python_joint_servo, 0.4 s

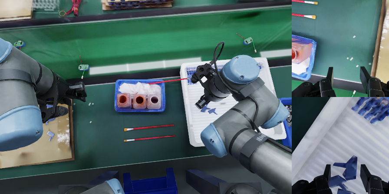R joints -55 -95 -133 -42 90 -7, 402 -190 45, 0 0 -100, 65 -76 1, 48. L joints -67 -72 -126 -75 83 -170, 368 283 192, 0 -14 -99, -23 96 -13, 44. Camera 213 61 756, 28 -1 -96, -1 -100 1
right.servo_j([-0.964, -1.653, -2.326, -0.732, 1.570, -0.120])
right.gripper.move(0.048)
left.servo_j([-1.167, -1.258, -2.197, -1.317, 1.446, -2.975])
left.gripper.move(0.044)

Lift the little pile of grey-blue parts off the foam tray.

right.servo_j([-0.964, -1.666, -2.331, -0.715, 1.570, -0.120])
